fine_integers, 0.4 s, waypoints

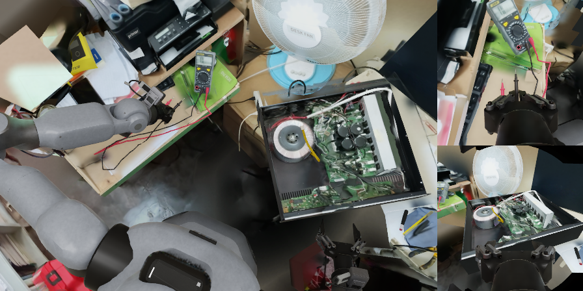R 304 -339 150, 79 18 -58, 25 -97 4, 90. L 459 298 29, 45 -11 -89, -32 -95 -5, 11. Camera 128 -28 1255, 22 10 -97, 40 -92 0
30424,-33918,15012,-26965,-3667,-13949,8980,45921,29758,2933,29758,-5105,7376,1055

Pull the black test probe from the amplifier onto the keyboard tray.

30424,-33918,15012,-26964,-3667,-13949,8980,46930,29476,1528,29833,-5132,7294,2648
